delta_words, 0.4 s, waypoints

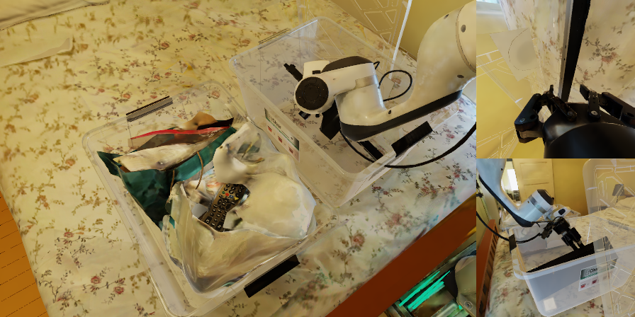R 247 753 738, 27 70 66, -64 65 -42, 68. Camera 908, 0 82 57, 100 1 0

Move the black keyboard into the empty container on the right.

R left 3 up 38 near 25 tipnear 3 cw 1 tipleft 3 open 19
